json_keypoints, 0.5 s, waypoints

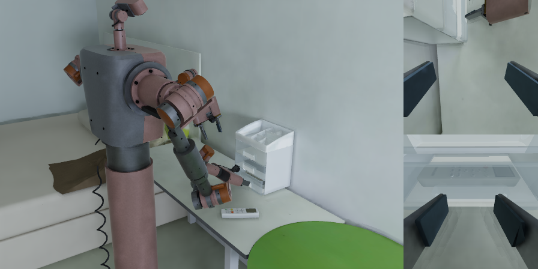R 531 -50 35, 86 -3 -51, -4 -100 0, 52. L 491 128 222, 21 -26 -94, -97 3 -22, 78. Camera -546 -1219 837, 55 76 -34, 81 -59 0
{"right": {"points": [427.3, -46.2, 95.3, 532.2, -14.2, 34.7, 529.3, -86.0, 34.5]}, "left": {"points": [465.3, 159.6, 335.3, 442.8, 129.5, 211.2, 538.3, 126.9, 233.2]}}

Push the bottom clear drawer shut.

{"right": {"points": [437.4, -46.6, 114.0, 542.1, -14.7, 52.9, 539.4, -86.8, 53.3]}, "left": {"points": [465.3, 159.6, 335.3, 443.0, 129.5, 211.3, 538.1, 126.9, 233.2]}}
